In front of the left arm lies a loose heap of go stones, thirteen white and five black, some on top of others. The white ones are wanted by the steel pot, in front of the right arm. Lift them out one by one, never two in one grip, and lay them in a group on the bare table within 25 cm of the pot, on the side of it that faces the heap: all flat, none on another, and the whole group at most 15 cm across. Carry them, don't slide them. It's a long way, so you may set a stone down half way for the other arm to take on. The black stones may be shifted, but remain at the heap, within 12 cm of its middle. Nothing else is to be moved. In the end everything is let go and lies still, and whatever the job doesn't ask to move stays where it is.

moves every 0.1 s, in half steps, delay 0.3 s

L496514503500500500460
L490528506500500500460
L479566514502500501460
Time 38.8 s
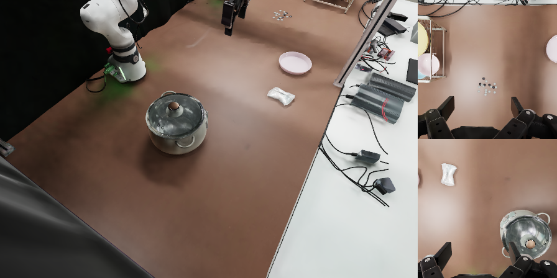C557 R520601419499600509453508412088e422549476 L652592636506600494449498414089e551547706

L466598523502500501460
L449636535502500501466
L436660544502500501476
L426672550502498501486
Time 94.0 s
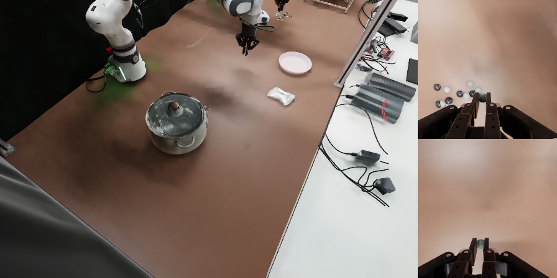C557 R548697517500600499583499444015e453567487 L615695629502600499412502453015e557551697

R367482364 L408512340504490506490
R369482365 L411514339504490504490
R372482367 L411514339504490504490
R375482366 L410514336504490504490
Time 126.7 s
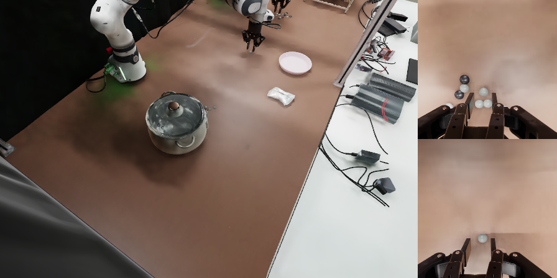C557 R563710547499600499584500445034e469588499 L619709652501600500423501564031e567553703

R509516504 L498528495
R509510504 L499522493
R511506505 L502516492
R512502504 L502514492
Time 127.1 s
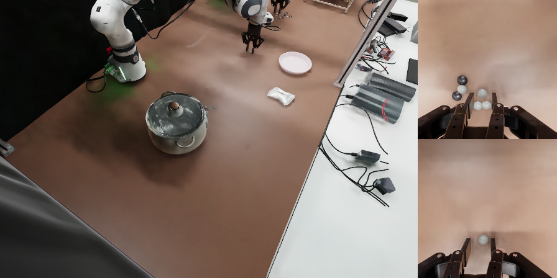C557 R562712547498600499584501445034e469589499 L618711652501600500423501564031e568554702

R510502503 L502512492
R510502503 L502512492
R508504502 L504510493
R505504503 L504506496
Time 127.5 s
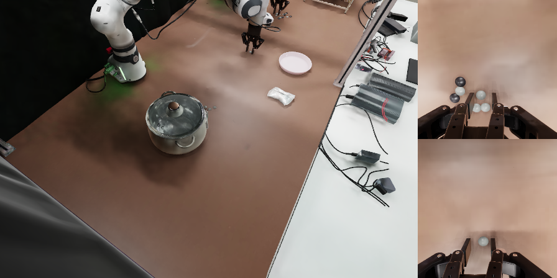C557 R562713547498600499584501445034e470590500 L618712652501600500423501564031e569555702

R502504501 L504502497
hold
hold
hold
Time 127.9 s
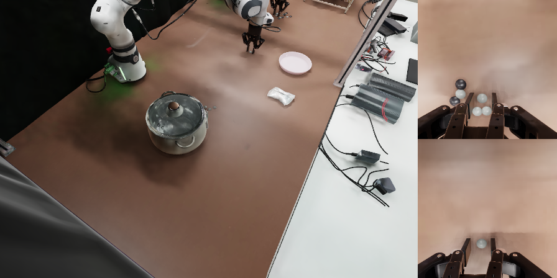C557 R563713548499600500584500445034e470590500 L618714651500600500423500564031e571556701

hold
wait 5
R498498499500500500466 L499498502502502501469
R498498499500500500466 L499498502502502501469
R496498498500500500469 L499496502502502501472
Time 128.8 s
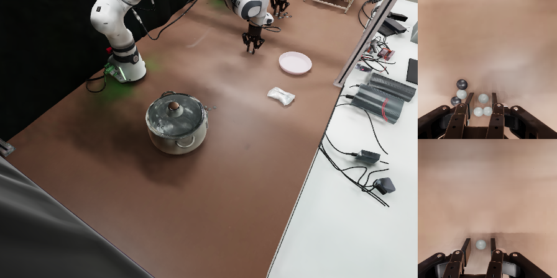C557 R563714548500600500584500445034e470590500 L618714651500600500423500564031e571556701

R496498500502500501479 L498498504502502501482
R494484499502500501486 L498482504502502501486
R496468500502500501486 L498466504502502501486
R488442487502500501486 L492442489500498500486
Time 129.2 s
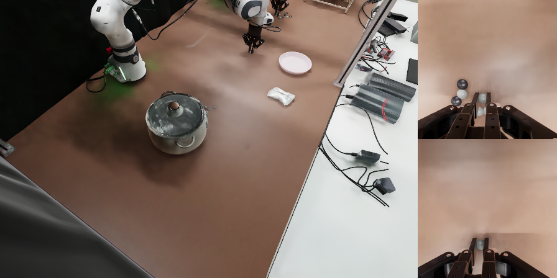C557 R564713548500600500584500446014e470590500 L619714651500600500423500564015e571556701

R482418473 L487420478499494502490
R458408436 L466412447499486502490
R436404405 L448412420500480500490
R409420369502500505490 L429428386500472500490
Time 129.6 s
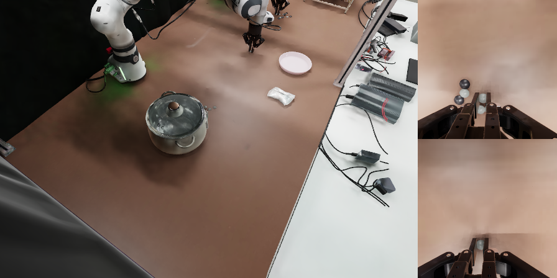C557 R564711547501600499584499446014e469588499 L618710650500600500423500563015e568554702

R393436348 L417444362502466501490
R383456341 L410466345501462503490
R379472341 L411484339500460504490
R379480345 L416498337500458504490
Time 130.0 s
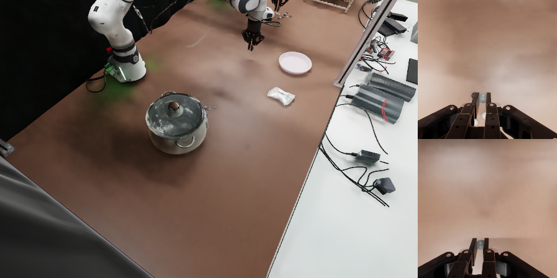C557 R559700533501600498583498444014e461576492 L612699637501600500417501556015e559550701

R381480349 L421510337499458506490
R387480351 L422518334499458506490
R392478354 L426520331499458506490
R396476354 L427522329502458505490
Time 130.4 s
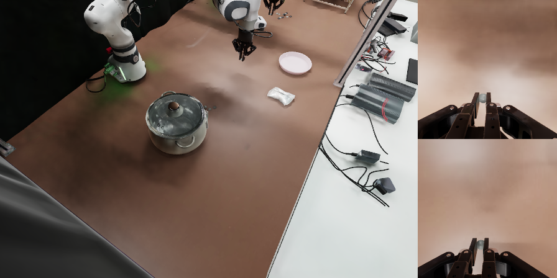C557 R543698506499600498583500444014e449564483 L597693613502600500408502540015e556551694

R400476356504496497490 L430522328502458505490
R400476356504496497490 L430522326503458504490
R402478357502494496490 L432522327503460504490
R406498366502494496490 L436534334503462504490
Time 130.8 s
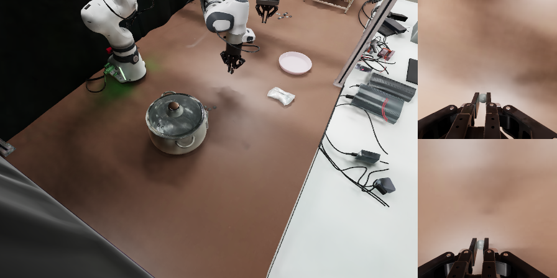C557 R525698478498600499583501444014e436556477 L581693586501600499402501519015e558558681

R412520373500496496490 L442546339501462503490
R427534396502496496490 L454562360501466503490
R442544415502496496490 L464574379503472504490
R469544442502494496490 L480578410503478504490
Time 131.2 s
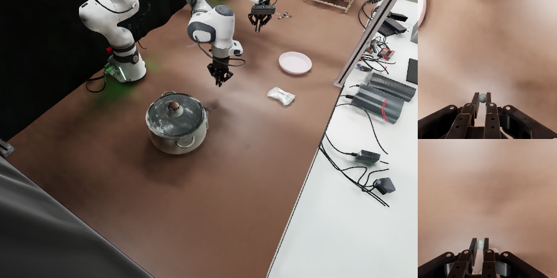C557 R509699455498600499583501444014e428552474 L568694563501600499400501501015e558568668

R491546460502494496490 L492576431502484501490
R514544476502492496490 L503566454502488501490
R528540485502492496490 L508556470502492501490
R535532488502494496490 L510542480
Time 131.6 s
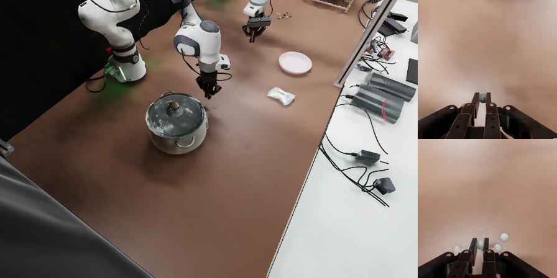C557 R499705444499600499582501443014e426553470 L562701551500600500400500491015e557578657

R539522488 L512532486
R538514490 L510522489
R535506493 L507516490
R532504494 L505514489
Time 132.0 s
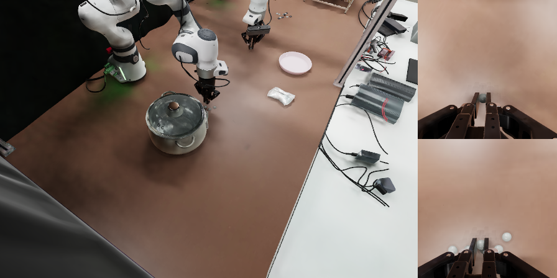C557 R498711442499600500583501444014e429555466 L562708548500600500401500488015e557585653

R530502495 L505512489
R528500494 L504514491
R523502494 L504514493
R515502496 L503510495
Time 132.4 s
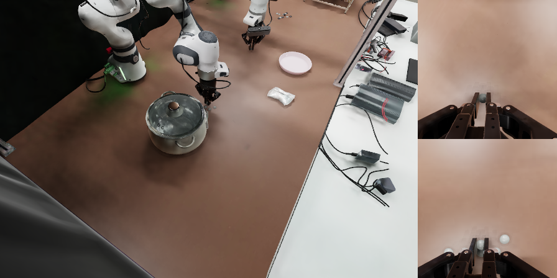C557 R500711442500600500583500445014e430557465 L562709547500600500401500488015e558586652

R507502499 L502506496
hold
hold
R496498500 L499496502
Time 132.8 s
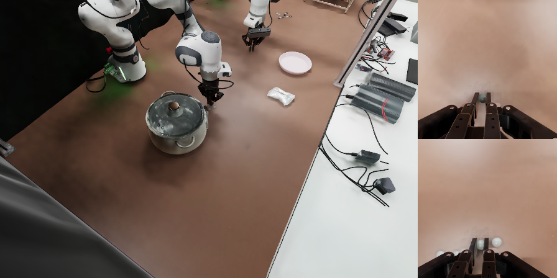C557 R503711441501600500584499445014e431557464 L563710546500600500401500487015e558587652

R496498500 L499496502
R496498500 L500498504
R496498500 L500498504
R496498500 L500498504
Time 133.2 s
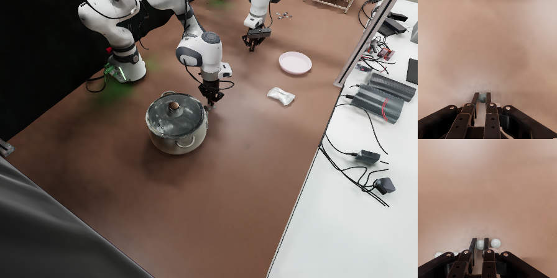C557 R503712441501600500584500445014e431558464 L563710546500600500401500487015e558588651

R496498500 L500498504
R497498501 L500498504
R497498501 L500498504
R497502501 L500506504
R495508502 L500516504
R497510501 L500518504
R496512503 L499518502
R498510504502500501514 L498514499497500501517
R501508503500500500509 L497510496497500501517
R501490503500500500509 L497492496497500501517
R501472503 L498476495497500501508
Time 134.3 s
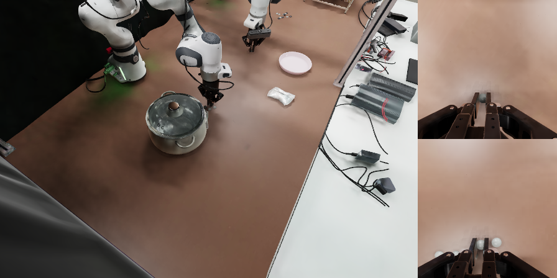C557 R502712441500600500584500445014e431558464 L563712547500600501401500487015e558588651

R508446515 L504450509497498501500
R515422528 L512426521497494501500
R535410564 L529412564499486502500
R549408594 L543410606501480503500
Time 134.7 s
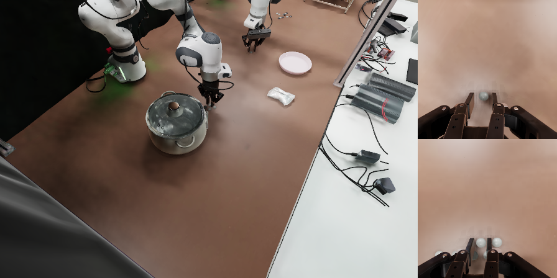C557 R502712441500600500584500445023e431557464 L563711547500600501401500487032e558587652

R565426629503500499511 L560428653502472505500
R576442652503500499511 L568448682500466504500
R585466666503502499508 L570470696497462505500
R588482667 L567484701497462505500
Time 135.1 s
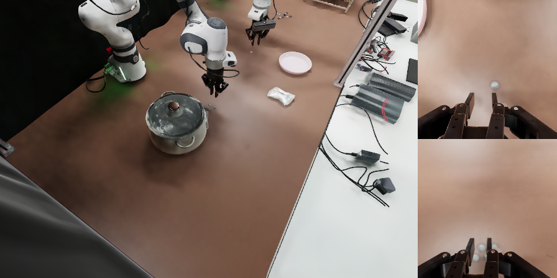C557 R510699451500600499584499446026e428553472 L571700554502600501402502479032e558577659

R592494665 L565490700496462504500
R596502660 L565488696495462502500
R602508658 L565486691495462502500
R604512658505502503500 L567484688495462502500
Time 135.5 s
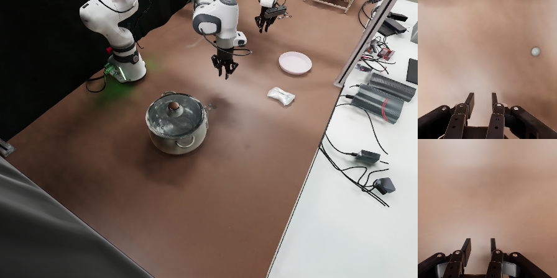C557 R520694474501600498584498446034e430552479 L583698577501600502407501463032e560565672

R606514658505502503500 L567484683494462499500
R608514659505502503500 L568484682494464499500
R609514662 L566484681494466499500
R612516661 L564486680494466499500
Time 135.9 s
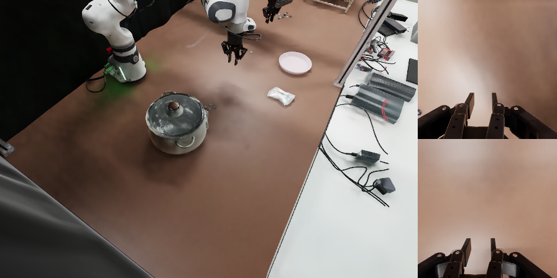C557 R535693502501600498584498446034e441557484 L598698609500600503418501442032e558555687

R607524652 L560494671494468499500
R605534642 L554504661494470499500
R591548617 L542518635494476499500
R581558597 L531530612494480499500
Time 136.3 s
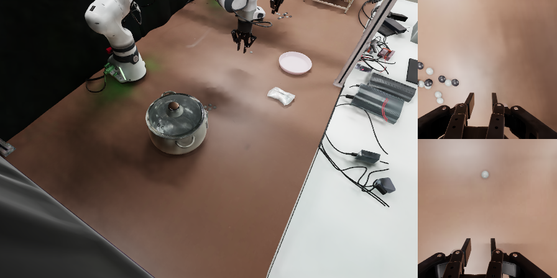C557 R547693524501600499584498446034e451565488 L609697633499600503430502429032e556551696

R563564565 L521536573494486499500
R552564544 L516540544494492499500
R537556521 L513542513494498499500
R525548508 L513542496
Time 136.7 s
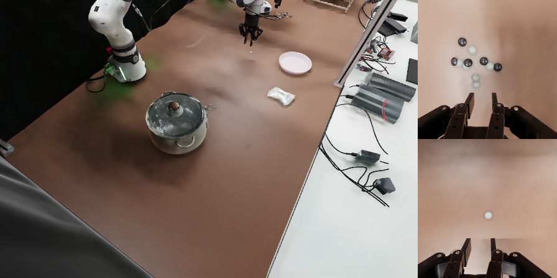C557 R557697543501600499584499446034e461576496 L617701654499600503441502419032e556549702

R518536500 L514538489
R515526501 L515530487
R513518502 L516520490
R512512504 L515512492
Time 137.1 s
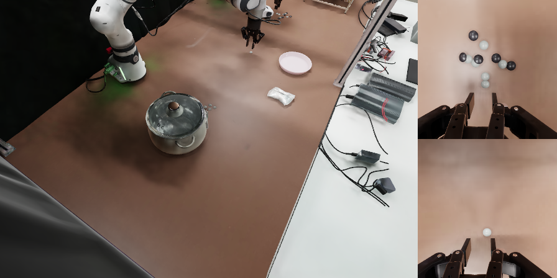C557 R561705547500600499584499446034e466583498 L618705658500600502444501417032e559550702

R510508503 L514508494
R510508503 L512506495
R508508502 L512506495
R508508502 L509506496
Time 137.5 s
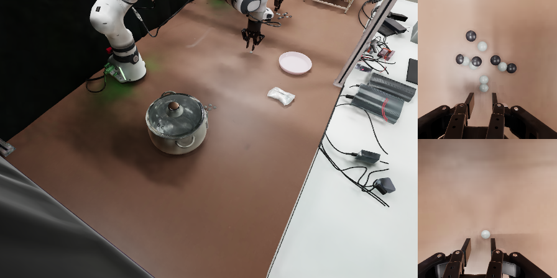C557 R562707547500600499584500446034e467585498 L619708658499600501444500417032e562552700

R506508501 L507504499
R506506501 L504502500
R504504502
hold
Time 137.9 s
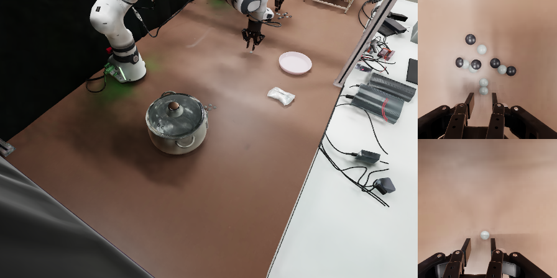C557 R562707547500600499584500445034e468585499 L620708657500600500443500418032e562552700

hold
hold
hold
hold
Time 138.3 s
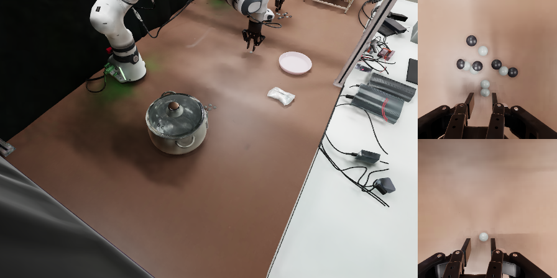C557 R563708547500600500583500445034e468587499 L621709657500600500442500418032e563552700

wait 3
R503508499 L496506498
R504514500 L498514499
R504520500 L498518499
R508522502 L498522499
R507524504 L497524501
R509524504 L500526500
R509524504 L502526501
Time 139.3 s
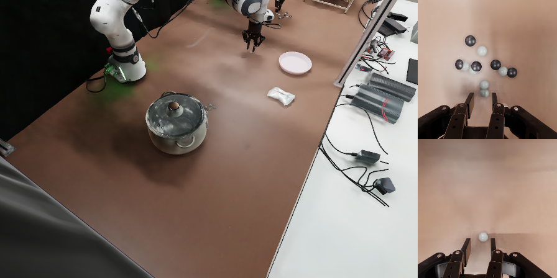C557 R563709547499600499583500445034e468587499 L620710657500600500442500418032e564553699

R509518504 L502520501
R507512504 L504514502
R508506502 L505508503
R508504502 L506504501
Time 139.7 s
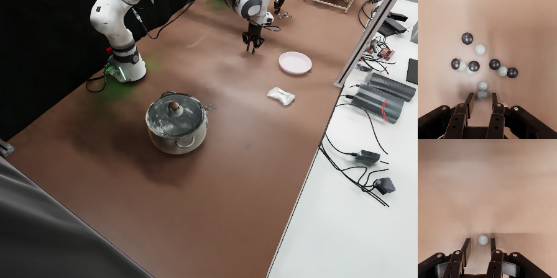C557 R563712547499600500583501445034e469589499 L620713657499600499442499418032e566554698

R508504502 L505504503
R508504502 L505504503
R506504501 L503504504
R504504500
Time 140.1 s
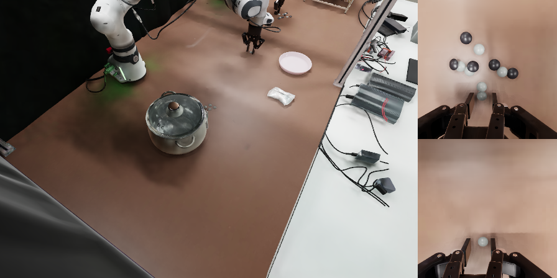C557 R563713547499600500583501445034e470589499 L620713657499600499442499418032e567555698

hold
hold
hold
hold
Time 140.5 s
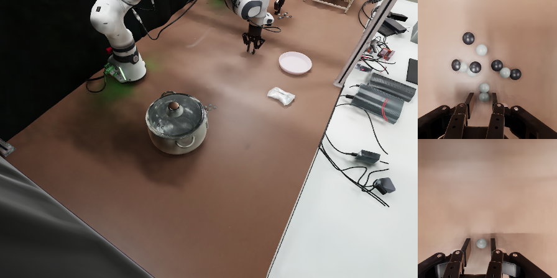C557 R564713547500600500583500445034e470590499 L620714657500600500442500418032e567555698

hold
hold
hold
hold
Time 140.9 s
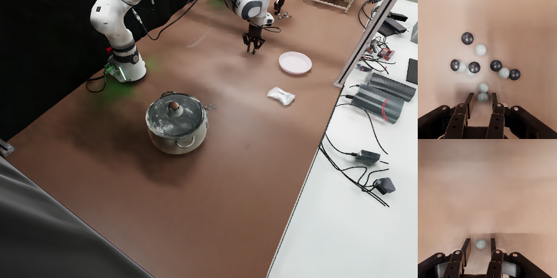C557 R564714547500600500583500445034e470590499 L620714657500600500442500418032e567555698

R498498499500498500466 L500498500500500500469
R498498499500498500466 L500498500500500500469
R498498499500500500469 L500498500500500500472
R497498501499500502479 L499498502500500500482
R497484501499500502486 L499482502500500500486
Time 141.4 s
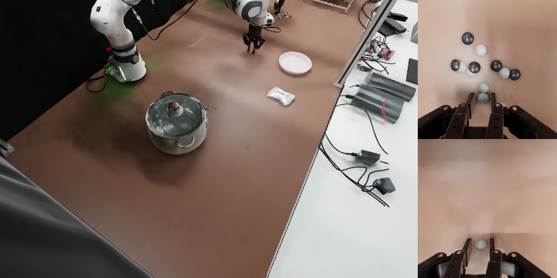C557 R564713547500600500584500445022e470590499 L620714657500600500443500418018e567555697

R497468501499500502486 L499468502500500500486
R488442487499500502486 L493442487500500500486
R477420475 L483420476
R448408438 L458408441
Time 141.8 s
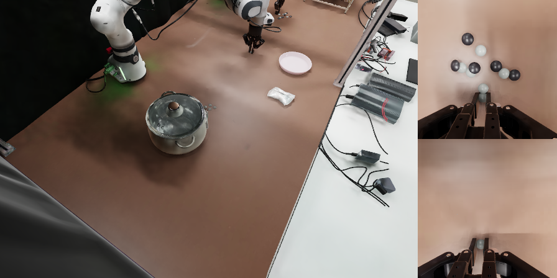C557 R564713547501600500584500446015e470590499 L621714657500600500443500418014e566555698

R418406405501502507490 L437404408
R385422368501502507490 L415420370
R363436344501502507490 L402436348
R352458336 L397462339502496505490
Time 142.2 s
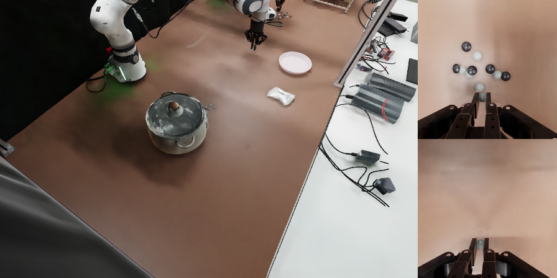C557 R566705544503600499584497446015e467584497 L620705652502600500442501419014e561552699

R346474338 L398480337502496505490
R345484344 L404494338502496505490
R347486350 L412504337504498506490
R353486352 L415512334504498506490
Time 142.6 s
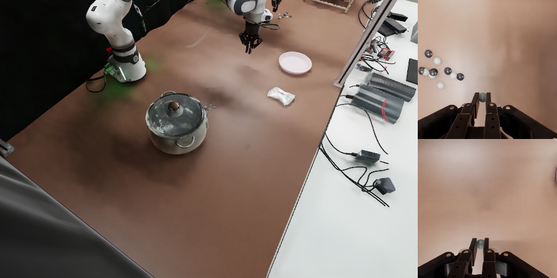C557 R553697521501600499584499445015e456570487 L606696629502600499442500419014e553550696

R356484354 L419514332504498506490
R361482354 L419514327504498504490
R364482356 L419512327504500504490
R363484358 L418512325504500504490
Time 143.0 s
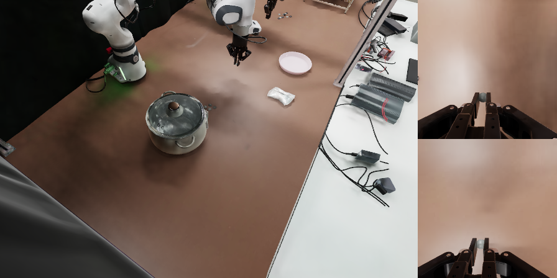C557 R535697496500600499584500445015e443560480 L591694604502600498443499418014e553553688

R363484362 L419512323504500504490
R369506369 L424522330504498504490
R374524376 L430532337504498504490
R391540401 L443548360505498503490
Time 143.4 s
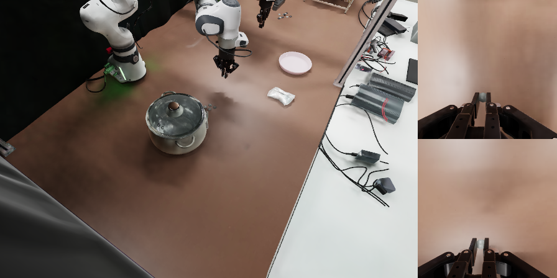C557 R518697472499600500584501445015e431553477 L578695579501600498442499418014e554561675

R407550422 L455560379
R437550448 L473566411
R461550467 L488564436
R486548484 L500554460
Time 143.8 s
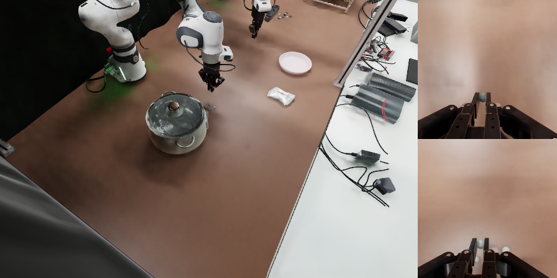C557 R501701451500600500584500445015e425551475 L565698557501600498442499418014e554572661

R502544492 L507542477
R508534497 L509528487
R514526498 L507516490
R513516502 L504506491
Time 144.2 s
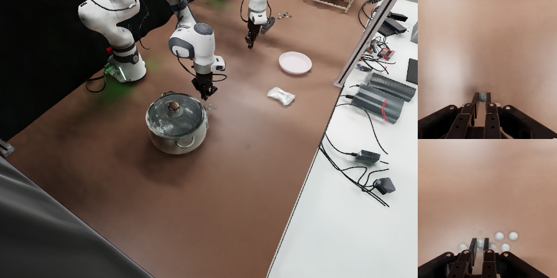C557 R495707445500600499584500446015e426552471 L561707548500600499442499418014e553582653

R512510504 L504502493
R509506504 L503500495
R506504505 L503500495
R504504504 L504500497
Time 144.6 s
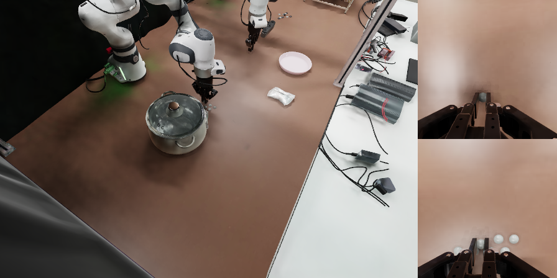C557 R496711444500600500585500447015e428555467 L562710547500600500443500418014e554585651

R503504504 L504500497
R503504504
R503502504
hold
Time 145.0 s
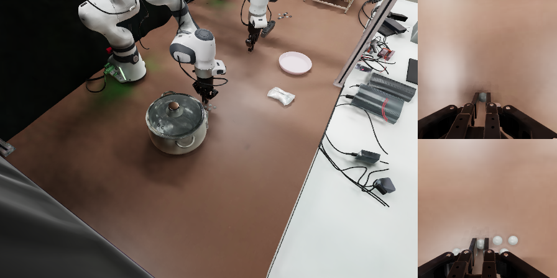C557 R496711444500600500584500446015e428555467 L562710547500600499443500418014e554586651

hold
hold
hold
hold
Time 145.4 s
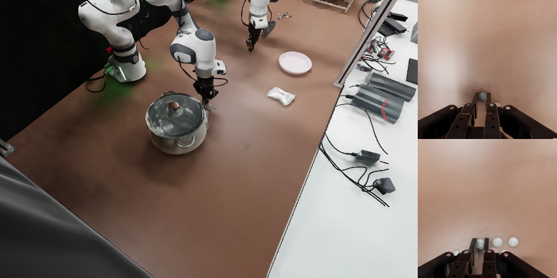C557 R496711445500600500584500445015e429555467 L563710547500600500443500418014e554586651

R498506499 L498508499
R498510499 L498516499
R498512499 L498518499
R500512500 L500516500
R502508501500500500514 L502510496497500501517
R502504501500500500509 L503504495497500501517
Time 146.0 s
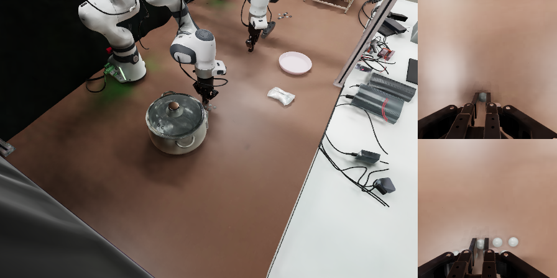C557 R496712444500600500584500445015e429555467 L562711547500600501443501418014e554587651

R502484501500500500509 L503484495497500501517
R500468500 L503468495497500501508
R507442513 L509444509
R512418526 L513422527
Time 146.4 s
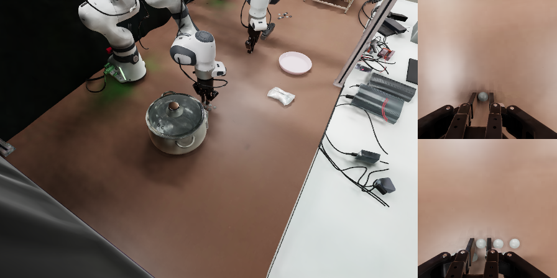C557 R496713445500600500584500445023e430556466 L562713547500600501443501418028e554588650

R527406563 L532410570
R540404589 L550406610
R557418623502496505511 L567426657
R570436647502498505511 L575446685
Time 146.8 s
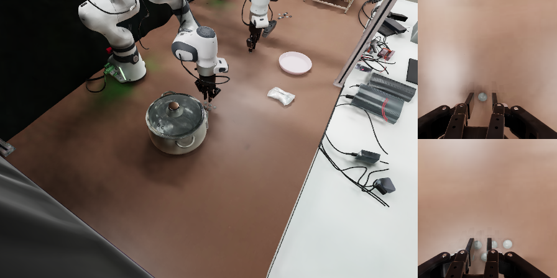C557 R500708446502600500583498444023e428554469 L564707546501600500443501418032e554585652

R579460660502500505508 L576468701497502505500
R583478665504502506500 L571482706496502504500
R586490659503502508500 L567488706496502504500
R591500653503502508500 L564488702496502504500
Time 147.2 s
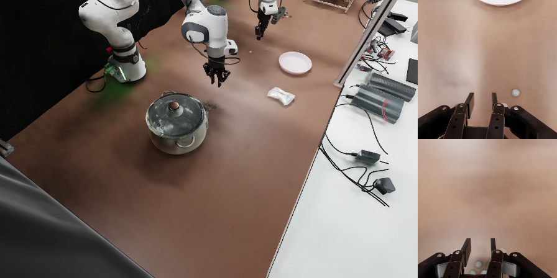C557 R512697464503600499584497446034e426551478 L577698562502600502444503417032e557572663

R595506650503502508500 L566484699494504504500
R599508650503502508500 L568484695493502501500
R601508651501502507500 L570484694493502501500
R604508650501502507500 L570484691494502499500
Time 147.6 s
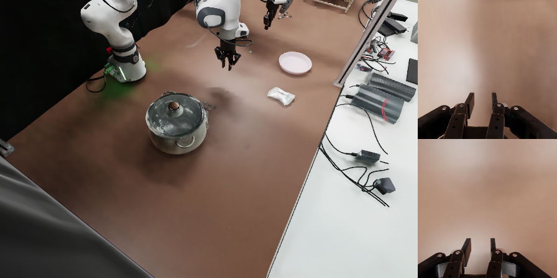C557 R525694489503600499584497446034e433553482 L592698589500600503444503417032e559561677

R605508649501502507500 L568484691494502499500
R605508647501502507500 L564486689494502499500
R604516637499502506500 L557496681494502499500
R601524629499502506500 L551506671494502499500
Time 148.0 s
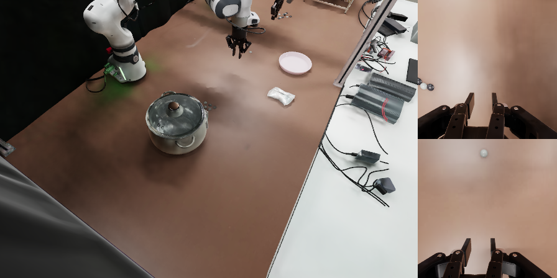C557 R540694514503600500584498446034e445560485 L606698616499600503444502417032e559554689

R588538607498500508500 L537520644494502499500
R575546587498500508500 L527530621494502499500
R556552557499502506500 L514536583494502499500
R542552537497502505500 L506540555495502497500
